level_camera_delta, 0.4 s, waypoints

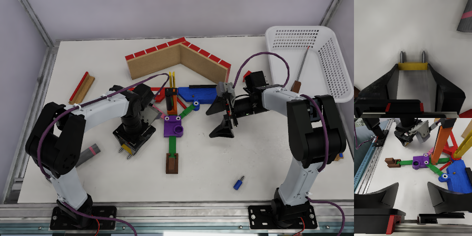R 83 852 467, -95 28 -10, -6 15 99, 88. L -191 908 411, -2 100 -1, -77 -1 64, 53. Camera 929, -3 87 50, 100 3 0

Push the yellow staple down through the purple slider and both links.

R500500500500500500499 L515450502525499500460
